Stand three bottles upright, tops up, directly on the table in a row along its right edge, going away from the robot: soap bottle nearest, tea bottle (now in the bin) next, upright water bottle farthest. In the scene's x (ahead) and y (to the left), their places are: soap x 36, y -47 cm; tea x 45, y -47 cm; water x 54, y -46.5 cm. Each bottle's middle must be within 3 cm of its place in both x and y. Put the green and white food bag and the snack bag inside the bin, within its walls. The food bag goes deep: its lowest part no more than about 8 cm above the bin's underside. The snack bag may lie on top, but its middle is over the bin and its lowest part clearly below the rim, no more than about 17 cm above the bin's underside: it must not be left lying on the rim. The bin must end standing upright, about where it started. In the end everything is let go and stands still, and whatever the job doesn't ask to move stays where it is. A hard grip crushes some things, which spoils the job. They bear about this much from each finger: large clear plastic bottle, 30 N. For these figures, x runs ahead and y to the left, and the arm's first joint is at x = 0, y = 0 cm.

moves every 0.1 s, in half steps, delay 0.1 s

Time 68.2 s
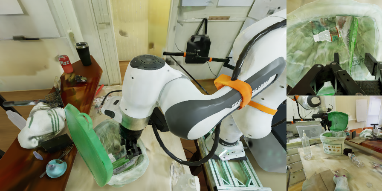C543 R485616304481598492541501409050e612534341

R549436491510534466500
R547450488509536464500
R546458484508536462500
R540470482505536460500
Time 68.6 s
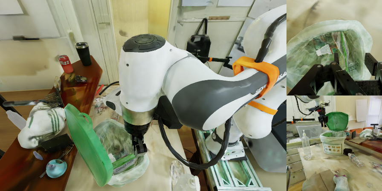C543 R494607303494600499524500403051e613534341

R537478480504538458500
R536484478502538459500
R536488473499538458500
R539490470497536457500
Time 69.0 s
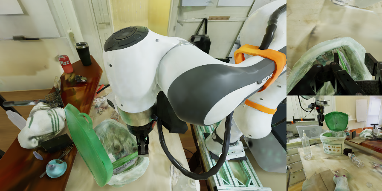C543 R502604302511599502504502400051e608534341

R543490465492536457500
R546490462488538457500
R549490460486538458500
R553492463484538459500
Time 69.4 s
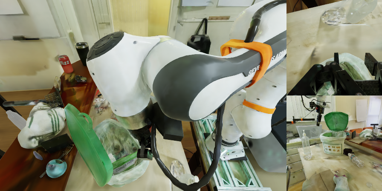C543 R509604299529596498485502401051e602535342

R556494464484538459500
R560498464482538460500
R566504463481538461500
R569514464480536463500
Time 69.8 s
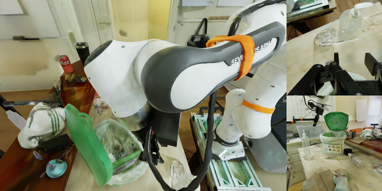C543 R517605295543589486466502406051e600536342

R567516469481532467500
R563514473482526473500
R551504481487520482500
R542502481489514487500
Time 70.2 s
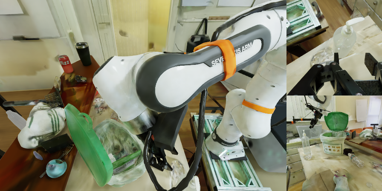C543 R525609291553581473452502412051e601535343

R534502483490510494500
R527502482491508495500
R522504482492506497500
R517504480490506498500
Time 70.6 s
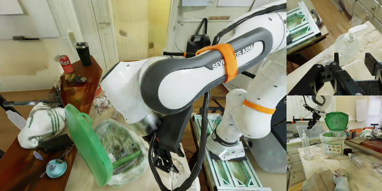C543 R530610290555578471449503414051e604535343

R514506479491506500500
R514506479491506500500
R511502481491504500500
R508498480491504500500
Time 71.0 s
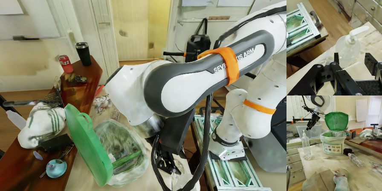C543 R532612289555577469448503415051e605535342

R505494482492502502500
R502492481492502502500
R502492481492502502500
R502492481492502502500
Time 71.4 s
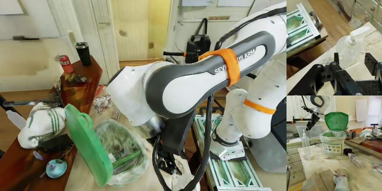C543 R532613289555577469448503415051e606535342

R502494486494502501500
R501496493
hold
hold
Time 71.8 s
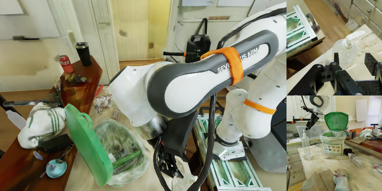C543 R533612286554577466447501415051e607534342

R497500504
hold
hold
hold
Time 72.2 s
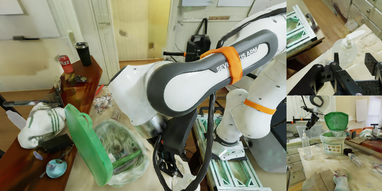C543 R532612287554577466446500416051e607534342

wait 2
R513518489
R524538481
R536554473
R544560472
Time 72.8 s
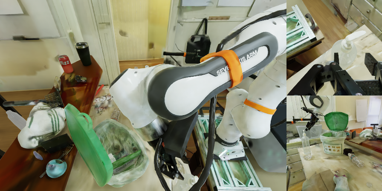C543 R534615285555576465447500415051e607534342

R547558473
R546554475
R539544481
R534536483
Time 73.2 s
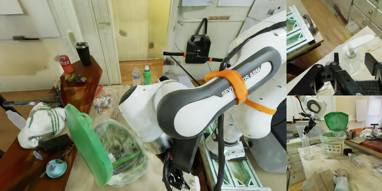C543 R539624281555576465447500415051e610534341

R523522488
R513510491
R506500495
R503496496
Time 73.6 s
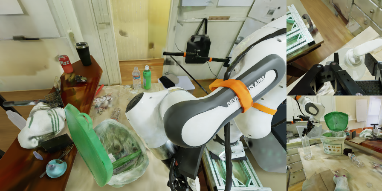C543 R543628280555576466446501416051e611534340

R502496495501498502460
R502496495501498502460
R502496495500498500460
R501498497500500500462
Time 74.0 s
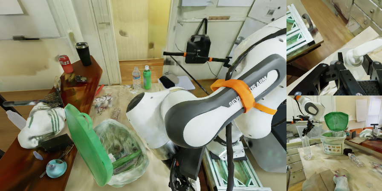C543 R543627280555576466447500415036e612534340

R500500500500500500467
R498502501499500498468
R498502501499500498468
R498502501500500500468
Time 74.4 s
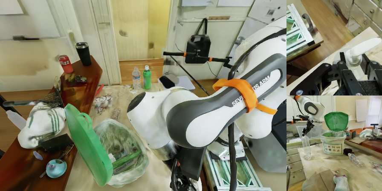C543 R543627280554577466447500415032e613534340

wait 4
R496482502
R493464504
R481444512
R469428520
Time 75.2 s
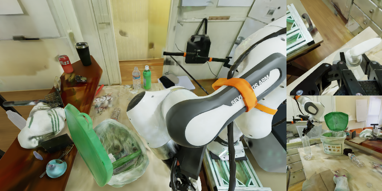C543 R542626280554577465447499415031e612534340

R478436518
R486452518
R498470514504498496490
R504480513506498495490
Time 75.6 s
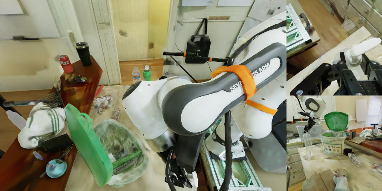C543 R538620280552577463446496416031e612534341

R504482513505498493490
R501484511506498495490
R497488508
R496494502
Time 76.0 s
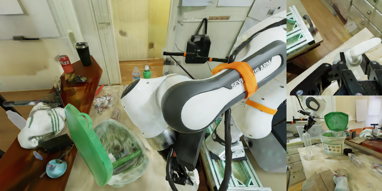C543 R539618282554577465447499415031e612534341

hold
R501504497
R501504497
hold
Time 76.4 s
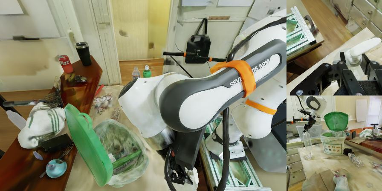C543 R539618282555576466447500415031e611534341

hold
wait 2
R500498531500492500490
R501496562500482500490
R500492587498474501490
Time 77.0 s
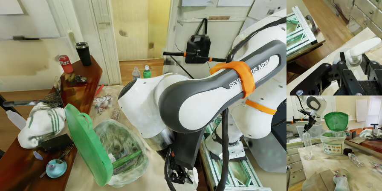C543 R539618284556577468448502414031e611534341

R499492574496476500490
R498492577496474500490
R500492580496472500490
R500492589496468500490
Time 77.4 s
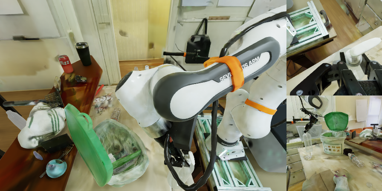C543 R539617296559577475458503409031e610534342

R500494572495474498490
R499492574495472498490
R499492579495470498490
R500492589495466498490
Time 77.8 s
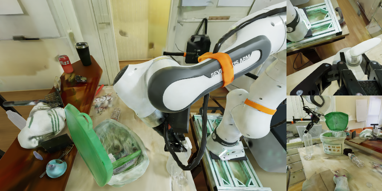C543 R539616308562577483469504405031e609534343

R499494570495474498490
R498494572495474498490
R498492577495470498490
R500492589495466498490
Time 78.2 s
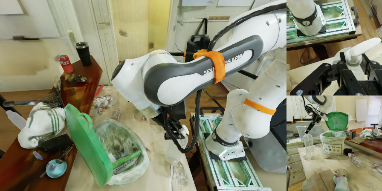C543 R539615321564576492482505402031e608534344

R500492572493472499490
R498492572493472499490
R499492579495470498490
R500490589495468498490
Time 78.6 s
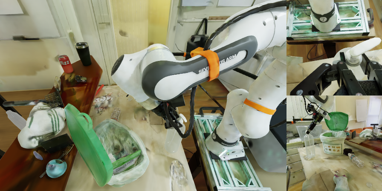C543 R539613333565576500494505400031e607534345

R500492572495474498490
R500492572493472499490
R501492578493470499490
R501490589495466498490
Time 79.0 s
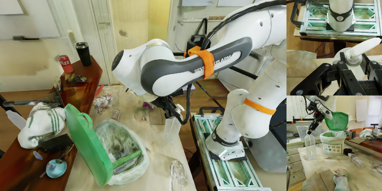C543 R538612345565576509506506400031e607534345

R504492572495472498490
R505490573496472500490
R505488578494470501490
R503486588494468501490
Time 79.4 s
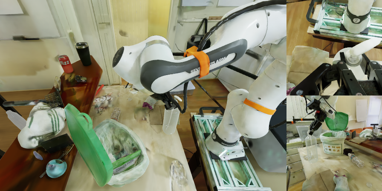C543 R537611357564575517518507402031e607534346

R504490572494472501490
R502494572495472503490
R501496578495468503490
R500498589494466505490
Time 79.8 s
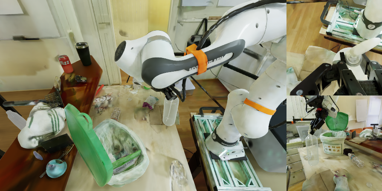C543 R538608369563574524529506405031e609534347

R500502572494470505490
R501504575494470505490
R503504579494466505490
R502504590496464504490
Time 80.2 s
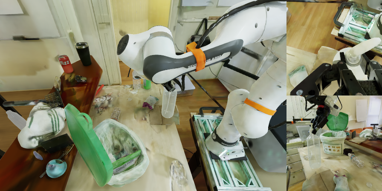C543 R537605381560574531540506408031e610534347

R504506572496468504490
R503506574496468504490
R503506579495466503490
R501506589495464503490
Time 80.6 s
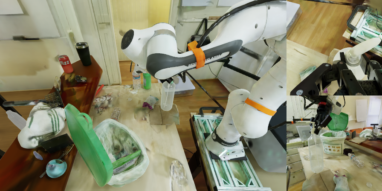C543 R536603394556574538550507413031e613534348

R502508572495468503490
R501510573493468504490
R501510578496466504490
R499508588496464504490
